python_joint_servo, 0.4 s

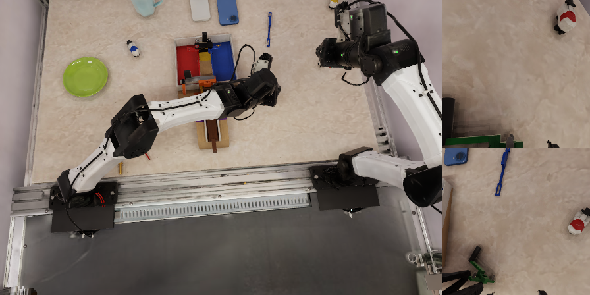R joints 15 65 65 -50 0 16, 300 -320 227, 62 17 -77, 4 -98 -18, 29. L joints -68 145 119 -15 -13 -45, 284 -203 64, 49 -61 -63, -42 -79 44, 41. Camera -143 -11 912, 28 -2 -96, -8 -100 0
right.servo_j([0.263, 1.135, 1.137, -0.881, -0.007, 0.282])
right.gripper.move(0.029)
left.servo_j([-1.191, 2.528, 2.084, -0.258, -0.232, -0.786])
left.gripper.move(0.041)

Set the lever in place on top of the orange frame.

right.gripper.move(0.030)
left.servo_j([-1.185, 2.539, 2.092, -0.273, -0.226, -0.780])
left.gripper.move(0.042)
